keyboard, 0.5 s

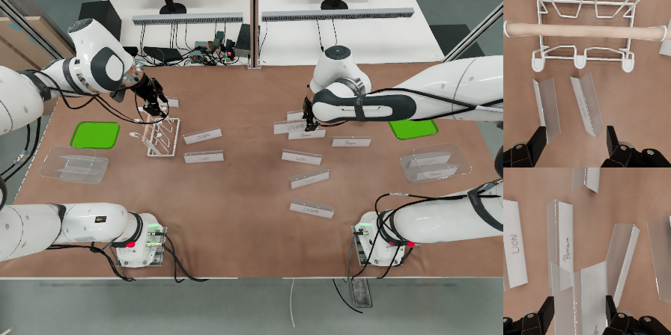R 236 748 488, 2 100 -1, 8 -1 -100, 61. L -372 675 521, 19 98 2, -3 -1 100, 70. Camera 936, -1 94 35, 100 1 0

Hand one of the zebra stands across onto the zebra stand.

R> a64 r7 w21 e1 x40 L> d74 r5 w1 x1
